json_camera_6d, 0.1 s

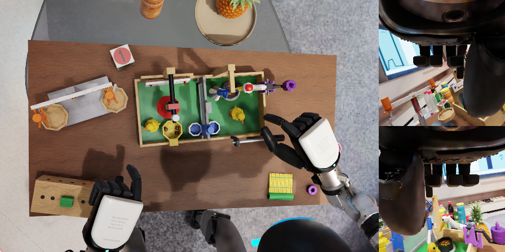R 176 -3 749, -68 -57 47, 5 60 80, 31, tips -30 -74 205, -28 -121 215, -11 -72 124, 12 -75 124, 33 -86 130. L -135 102 692, 0 -71 70, 59 -57 -57, 32, tips 3 77 200, 4 127 207, 10 76 122, 32 81 120, 54 87 122. Camera 1016, 18 4 -98
{"right": {"position": [0.176, -0.003, 0.749], "rotation": [0.732, -0.566, 0.379, 0.049, 0.599, 0.799], "gripper": 0.031, "thumb": [-0.030, -0.074, 0.205], "index": [-0.028, -0.121, 0.215], "middle": [-0.011, -0.072, 0.124], "ring": [0.012, -0.075, 0.124], "little": [0.033, -0.086, 0.130]}, "left": {"position": [-0.135, 0.102, 0.692], "rotation": [-0.804, -0.419, -0.422, 0.594, -0.566, -0.572], "gripper": 0.032, "thumb": [0.003, 0.077, 0.200], "index": [0.004, 0.127, 0.207], "middle": [0.010, 0.076, 0.122], "ring": [0.032, 0.081, 0.120], "little": [0.054, 0.087, 0.122]}}

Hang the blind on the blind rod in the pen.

{"right": {"position": [0.184, 0.001, 0.750], "rotation": [0.767, -0.422, 0.483, -0.141, 0.624, 0.768], "gripper": 0.038, "thumb": [-0.030, -0.074, 0.205], "index": [-0.028, -0.121, 0.215], "middle": [-0.011, -0.072, 0.124], "ring": [0.012, -0.075, 0.124], "little": [0.033, -0.086, 0.130]}, "left": {"position": [-0.135, 0.102, 0.692], "rotation": [-0.804, -0.419, -0.421, 0.594, -0.566, -0.571], "gripper": 0.030, "thumb": [0.004, 0.077, 0.200], "index": [0.004, 0.127, 0.207], "middle": [0.010, 0.076, 0.122], "ring": [0.032, 0.081, 0.120], "little": [0.054, 0.087, 0.122]}}
